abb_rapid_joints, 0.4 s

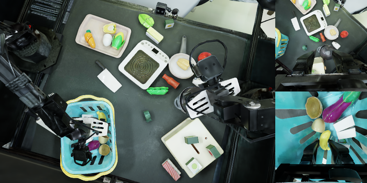R joints -40 18 17 16 46 32, 233 -111 28, -5 23 -97, 16 -96 -23, 31. L joints 23 -18 27 -25 72 75, 43 170 206, -32 -32 -89, -69 73 -1, 49. Camera 163 30 750, -13 -4 -99, -26 96 -1
T_ROB_R: MoveAbsJ [-39.8,18.4,17.1,15.6,45.8,31.8], vmax, fine, tool0;
T_ROB_R: g_MoveTo 30.5;
T_ROB_L: MoveAbsJ [23.4,-18.0,27.1,-25.1,72.0,75.2], vmax, fine, tool0;
T_ROB_L: g_MoveTo 48.6;

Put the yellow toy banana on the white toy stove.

T_ROB_R: MoveAbsJ [-39.8,18.3,17.4,15.1,45.6,32.0], vmax, fine, tool0;
T_ROB_R: g_MoveTo 16.7;
T_ROB_L: MoveAbsJ [11.0,-16.2,26.0,-21.5,67.8,65.8], vmax, fine, tool0;
T_ROB_L: g_MoveTo 49.5;
